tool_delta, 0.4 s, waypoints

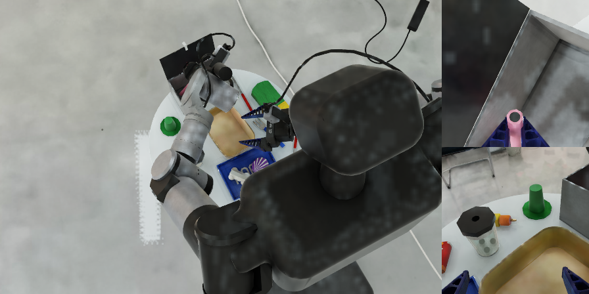R 65 1230 409, -92 39 4, 9 11 99, 77. L -70 1278 604, -14 81 57, 78 44 -44, 11. Camera 1377, 0 96 28, 100 0 0

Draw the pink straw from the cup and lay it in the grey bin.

R496495495500500500501 L496504509500500501489
